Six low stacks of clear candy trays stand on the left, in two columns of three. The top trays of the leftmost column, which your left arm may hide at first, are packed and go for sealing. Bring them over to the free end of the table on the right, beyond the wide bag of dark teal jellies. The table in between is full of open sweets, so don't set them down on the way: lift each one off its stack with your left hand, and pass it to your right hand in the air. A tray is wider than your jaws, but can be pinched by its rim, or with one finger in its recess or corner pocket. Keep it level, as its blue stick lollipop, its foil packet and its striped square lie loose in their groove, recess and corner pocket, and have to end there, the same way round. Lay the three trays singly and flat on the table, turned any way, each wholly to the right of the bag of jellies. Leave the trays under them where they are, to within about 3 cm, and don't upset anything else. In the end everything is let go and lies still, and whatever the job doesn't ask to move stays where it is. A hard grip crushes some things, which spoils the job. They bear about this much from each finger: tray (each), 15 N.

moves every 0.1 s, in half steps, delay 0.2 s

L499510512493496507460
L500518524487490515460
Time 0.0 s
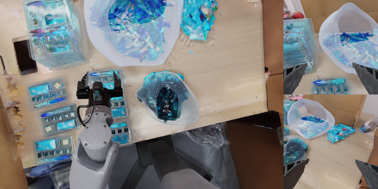C585 R631640261454559567581497558082e650610142 L475669282493556583600503506083e461655157

L505526537482490522460
L506532541477492528464e463474601
L494538526465508533476e408422604
L477540512459520536490
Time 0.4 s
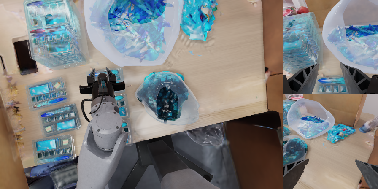C585 R631640261454559567581497558082e650610142 L474673285482562577598514512038e463658165

L459526490459522529500
L462520473456522516500e412352558
L457504466461516511500e432356544
L457496466467512507500
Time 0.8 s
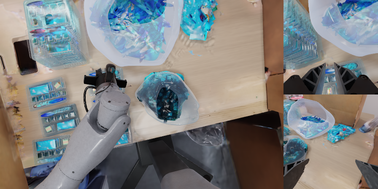C585 R631640261454559567581497558082e650610142 L474683286477578559594532494015e446640184

L465496465468506501500
L467498463466502501500
L469492467466498501500
L469492465466496501500
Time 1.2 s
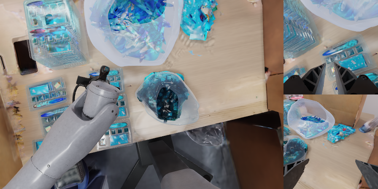C585 R631640261454559567581497558082e650610142 L469686276481592534593528474015e436612193

L469490465464490503500
L467492461460486502500
L467492461459482504500e581374580
L462492458459478506500
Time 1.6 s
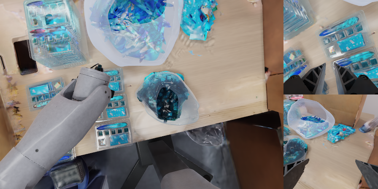C585 R631640261454559567581497558082e650610142 L465686266484599505595517473015e440590203

L459494464463476509500
L461496466467476509500e639442583
L461500466473476510500
L457502466477474512500
